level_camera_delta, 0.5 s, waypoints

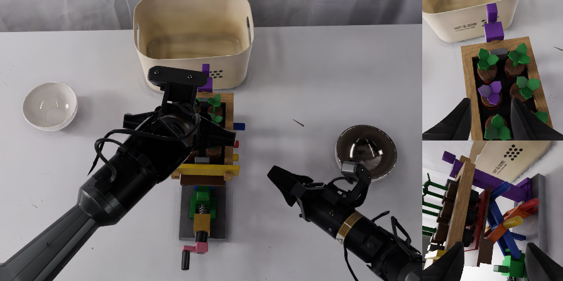R 124 801 332, -66 27 70, 47 88 10, 53. L -37 700 387, 12 79 60, 98 0 -19, 34. Camera 968, 0 89 45, 100 0 0

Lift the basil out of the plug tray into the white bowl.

R500500500500500500501 L504531527500500500500
